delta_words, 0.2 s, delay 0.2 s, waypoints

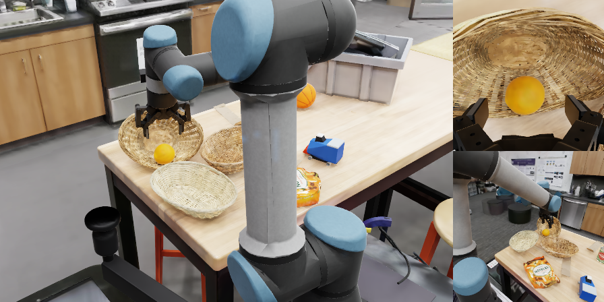R -169 601 1106, -6 97 22, 96 0 27, 80. Camera 701, 0 51 86, 100 0 0

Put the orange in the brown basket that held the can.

R left 3 up 1 near 5 tipaway 1 ccw 1 open 1
